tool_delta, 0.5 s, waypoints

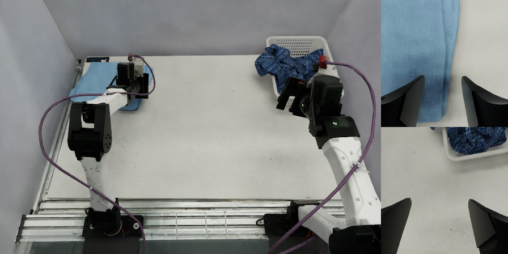R 304 687 499, 3 50 86, 97 20 -15, 84. L -251 888 714, 4 65 76, 99 6 -11, 55. Camera 943, -3 86 51, 100 3 0

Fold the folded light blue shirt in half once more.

R500500500 L520504523497507508499
